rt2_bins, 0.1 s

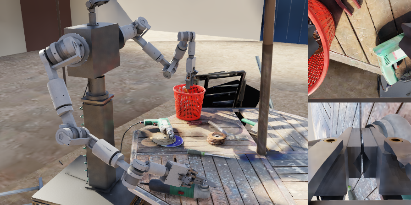R 658 -365 116, 56 67 -49, -31 -38 -87, 2. L 398 460 287, -1 -3 -100, -2 -100 3, 74. Camera 901 -1614 948, -32 88 -34, 94 34 0

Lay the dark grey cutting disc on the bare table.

0 128 128 128 128 128 128 255 128 128 128 128 128 128 0
